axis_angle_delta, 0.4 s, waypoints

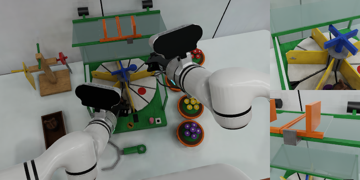R 463 -89 194, 73 16 -66, 22 -98 0, 0. L 404 30 66, 62 -26 -74, -39 -92 0, 36. Camera 103 35 782, 42 -8 -90, -19 -98 0

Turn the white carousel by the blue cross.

right position: -0.6 5.3 -1.8; rotation: -0.21 0.98 -0.05 5.0
left position: -1.0 1.0 5.2; rotation: -0.95 -0.20 -0.24 0.1; gripper: 2.9
